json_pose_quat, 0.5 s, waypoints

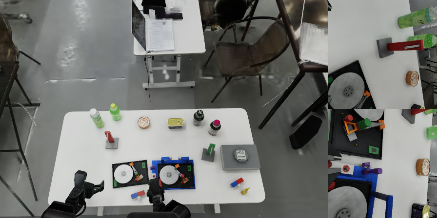R 384 21 61, 74 18 -65, 23 -97 0, 11. L 381 321 154, 72 -17 -67, -23 -97 0, 105. Camera 70 -49 1437, 49 2 -87, 3 -100 0
{"right": {"position": [0.384, 0.021, 0.061], "rotation": [0.050, -0.901, -0.105, -0.418], "gripper": 0.011}, "left": {"position": [0.381, 0.321, 0.154], "rotation": [0.049, 0.908, -0.104, 0.403], "gripper": 0.105}}

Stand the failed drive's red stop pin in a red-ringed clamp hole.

{"right": {"position": [0.384, 0.020, 0.056], "rotation": [0.049, -0.901, -0.106, -0.418], "gripper": 0.000}, "left": {"position": [0.381, 0.321, 0.153]}}
